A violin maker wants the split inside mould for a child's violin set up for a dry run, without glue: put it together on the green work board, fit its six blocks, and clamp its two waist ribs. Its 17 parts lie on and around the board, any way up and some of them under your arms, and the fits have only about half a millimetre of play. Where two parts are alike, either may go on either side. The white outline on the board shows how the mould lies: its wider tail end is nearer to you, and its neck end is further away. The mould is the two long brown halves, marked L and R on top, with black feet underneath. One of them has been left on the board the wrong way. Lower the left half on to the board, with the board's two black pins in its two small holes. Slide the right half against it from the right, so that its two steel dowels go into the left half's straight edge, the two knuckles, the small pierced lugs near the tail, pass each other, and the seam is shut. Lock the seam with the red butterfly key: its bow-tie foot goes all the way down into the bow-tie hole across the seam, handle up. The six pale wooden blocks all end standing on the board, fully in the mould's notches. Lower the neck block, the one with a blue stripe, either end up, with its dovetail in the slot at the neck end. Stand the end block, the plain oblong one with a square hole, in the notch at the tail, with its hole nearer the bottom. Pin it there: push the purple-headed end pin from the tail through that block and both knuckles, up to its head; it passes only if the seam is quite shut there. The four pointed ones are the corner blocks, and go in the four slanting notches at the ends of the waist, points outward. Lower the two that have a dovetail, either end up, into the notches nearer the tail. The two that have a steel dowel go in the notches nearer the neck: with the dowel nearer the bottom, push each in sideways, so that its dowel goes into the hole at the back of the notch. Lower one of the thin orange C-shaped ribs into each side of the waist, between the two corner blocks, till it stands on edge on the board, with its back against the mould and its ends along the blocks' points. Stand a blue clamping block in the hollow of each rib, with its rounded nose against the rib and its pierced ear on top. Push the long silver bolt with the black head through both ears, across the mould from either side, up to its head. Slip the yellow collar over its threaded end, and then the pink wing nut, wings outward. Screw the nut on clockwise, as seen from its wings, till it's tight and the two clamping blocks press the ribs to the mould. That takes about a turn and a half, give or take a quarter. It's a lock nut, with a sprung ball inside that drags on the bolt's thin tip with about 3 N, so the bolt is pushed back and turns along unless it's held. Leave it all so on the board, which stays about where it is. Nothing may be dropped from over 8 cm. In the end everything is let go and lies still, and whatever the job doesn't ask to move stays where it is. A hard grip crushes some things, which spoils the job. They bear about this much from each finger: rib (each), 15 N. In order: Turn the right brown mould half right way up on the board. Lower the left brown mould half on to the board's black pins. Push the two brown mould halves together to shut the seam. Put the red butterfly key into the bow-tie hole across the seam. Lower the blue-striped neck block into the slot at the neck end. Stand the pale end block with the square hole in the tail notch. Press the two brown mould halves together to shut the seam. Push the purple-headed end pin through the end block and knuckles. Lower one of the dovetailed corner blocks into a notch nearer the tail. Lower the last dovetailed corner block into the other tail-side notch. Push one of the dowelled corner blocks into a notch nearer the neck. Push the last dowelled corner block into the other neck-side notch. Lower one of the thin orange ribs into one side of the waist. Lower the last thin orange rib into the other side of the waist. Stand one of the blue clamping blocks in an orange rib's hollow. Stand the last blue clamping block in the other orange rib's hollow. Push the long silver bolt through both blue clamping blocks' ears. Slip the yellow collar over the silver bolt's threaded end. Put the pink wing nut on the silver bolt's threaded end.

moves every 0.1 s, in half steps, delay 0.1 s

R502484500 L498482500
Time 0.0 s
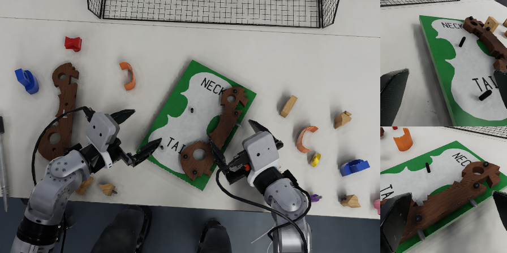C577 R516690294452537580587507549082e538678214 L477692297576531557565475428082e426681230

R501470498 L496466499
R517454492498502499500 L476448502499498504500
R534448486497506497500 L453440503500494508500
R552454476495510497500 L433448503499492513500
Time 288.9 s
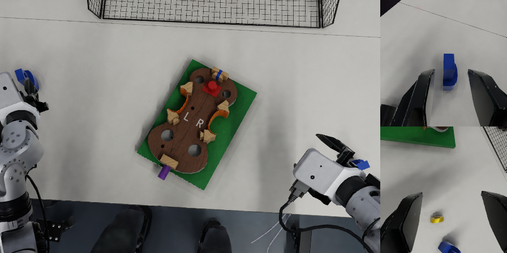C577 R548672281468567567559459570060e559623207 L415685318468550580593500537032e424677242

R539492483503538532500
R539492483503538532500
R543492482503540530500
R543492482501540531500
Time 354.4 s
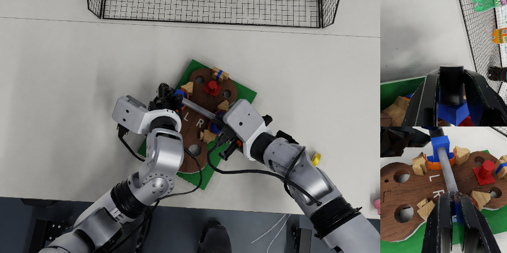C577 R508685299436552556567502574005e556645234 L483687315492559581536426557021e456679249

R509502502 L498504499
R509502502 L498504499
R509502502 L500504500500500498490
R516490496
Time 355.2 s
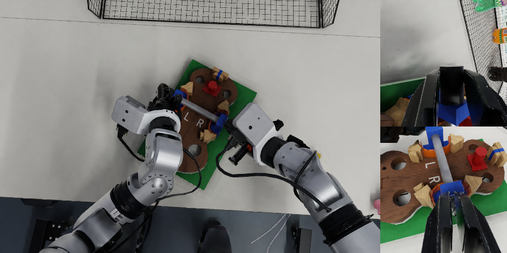C577 R517685295441560554568502573005e558641230 L483688315492559581536426557022e456679249

R566474485497486488540 Le509504488
R565482489499488486528
R569488488498488484509
R570490490498486484500
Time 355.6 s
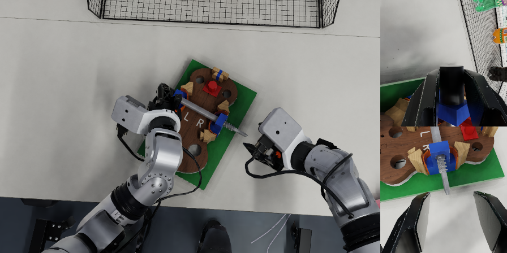C577 R527684290441567546564503577045e559637227 L483688315492559580536426557022e457679248

R572494491498488484500
R573498489498488484500
R577500488498486484500
R576500491500486484500
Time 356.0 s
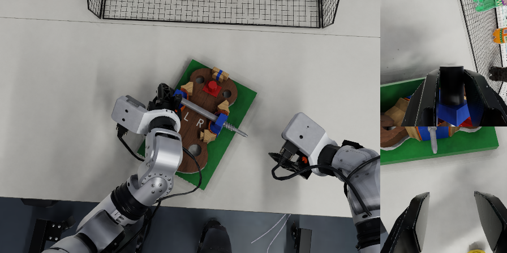C577 R541687286445576535558504581045e559637227 L483688315492559580536426557022e457679248

R574506491500486484500
R564508491498486484500
R558508493499488486500
R548504495499490488500
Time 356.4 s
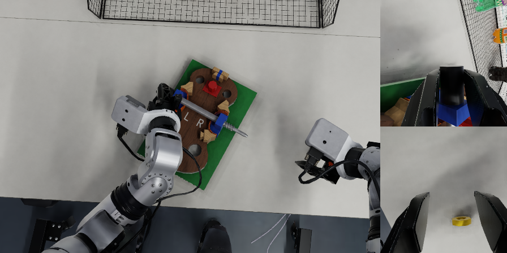C577 R552691283450582528553504585045e559638229 L483688315492559580536426557022e457679248

R537500500504492491500
R531500499504492493500
R525498502505492495500
R521500501503494495500
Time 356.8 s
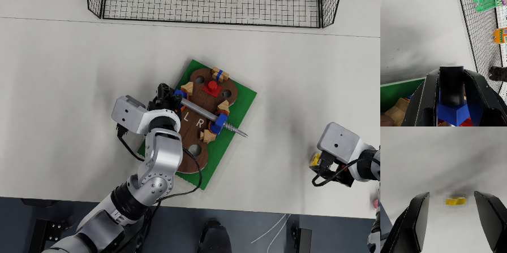C577 R558692281453584525551503586045e558640231 L483688315492559580536426557022e457679248

R519498502505494495500
R517496502505494495500
R515498503505494497500
R516498500503494497500
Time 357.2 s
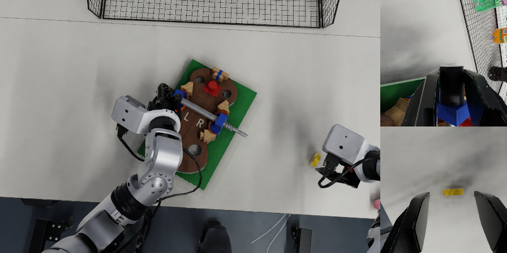C577 R561694281454586523549503587045e557642232 L483688315492559580536426557022e457679248

R513496503503496497500
R509494504505496497500
R504490507506496499500
R502490508508496498500
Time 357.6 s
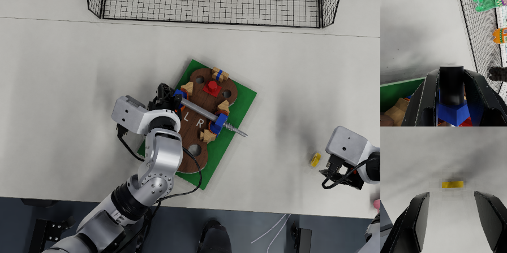C577 R562695280455586522549504587045e556643234 L483688315492559581536426557022e457680248

R502490508506496499500
R502488508508496498500
R499490506506498499500
R499492504
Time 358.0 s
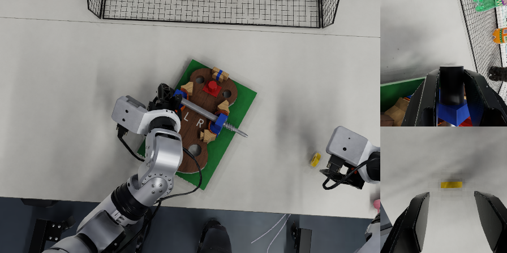C577 R563694280455586523548502588045e556643234 L483688315492559580536426557022e457680248

R499494504
hold
hold
hold
